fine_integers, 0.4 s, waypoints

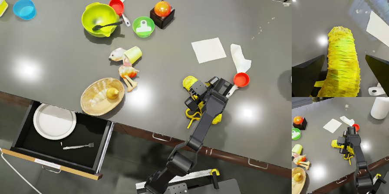R 387 -311 61, 58 -4 -81, 41 -85 34, 86. Camera 144 11 1011, 27 -6 -96, -22 -98 0
38731,-31091,6069,27067,7501,8488,8600

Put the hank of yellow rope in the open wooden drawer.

39876,-31327,3348,27070,7476,8514,4616
